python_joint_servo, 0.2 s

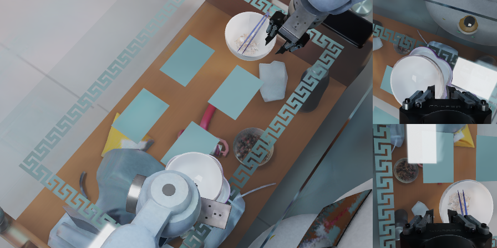R joints -106 -21 35 108 23 -19 -26, 386 -418 59, 25 0 -97, 97 -1 25, 28. L joints -14 -52 70 -118 20 14 64, 325 1 77, 9 -23 -97, -33 91 -25, 23. Camera 164 211 1128, 23 -31 -92, -80 -60 0
right.servo_j([-1.846, -0.360, 0.619, 1.891, 0.393, -0.329, -0.450])
right.gripper.move(0.028)
left.servo_j([-0.245, -0.911, 1.223, -2.060, 0.346, 0.248, 1.115])
left.gripper.move(0.023)

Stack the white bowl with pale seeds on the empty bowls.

right.servo_j([-1.892, -0.373, 0.645, 1.876, 0.398, -0.320, -0.433])
right.gripper.move(0.000)
left.gripper.move(0.024)
